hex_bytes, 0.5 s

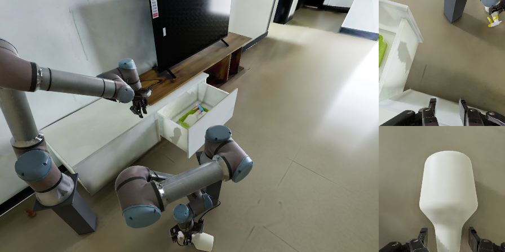R 13 1262 397, 17 98 -4, -25 0 -97, 60. L -269 773 899, 10 99 -5, -41 -1 -91, 36. Camera 1314, 0 69 72, 100 0 0

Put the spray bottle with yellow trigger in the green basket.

800800800800800800C5F800800800800800800976
